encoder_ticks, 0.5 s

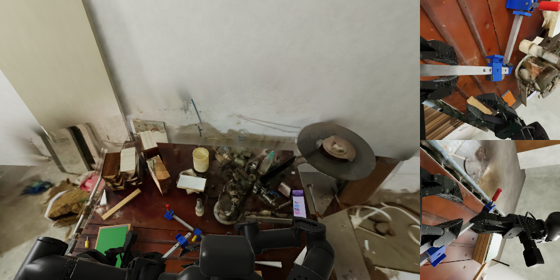R joints -66 -38 103 -128 -35 11 14, 163 171 115, -26 88 -40, 91 36 21, 34. L joints -3 123 -75 -135 78 -25 -29, 172 263 86, 27 -75 -61, -57 -63 52, 20. Camera -92 34 1226, 68 4 -74, 7 -100 1
1299,1616,3215,591,1650,2173,2204,34,2019,3442,1190,517,2935,1766,1720,20

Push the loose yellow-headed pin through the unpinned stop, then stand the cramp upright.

1273,1644,3255,614,1843,2128,2176,34,2019,3442,1190,517,2935,1766,1720,0
